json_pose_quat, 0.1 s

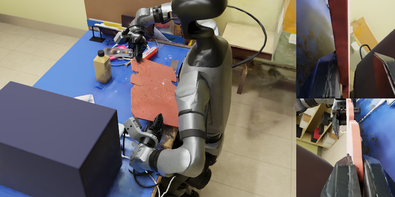R 243 -67 145, -35 90 -25, 54 -2 -84, 6. L 105 98 61, 5 -100 3, -55 0 84, 25. Camera -111 747 783, 26 -68 -68, -93 -36 0
{"right": {"position": [0.243, -0.067, 0.145], "rotation": [0.610, -0.714, -0.341, -0.046], "gripper": 0.006}, "left": {"position": [0.105, 0.098, 0.061], "rotation": [0.683, 0.672, -0.183, 0.221], "gripper": 0.025}}

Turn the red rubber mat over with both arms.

{"right": {"position": [0.244, -0.063, 0.156], "rotation": [0.616, -0.704, -0.350, -0.053], "gripper": 0.000}, "left": {"position": [0.109, 0.111, 0.062], "rotation": [0.676, 0.674, -0.188, 0.230], "gripper": 0.028}}
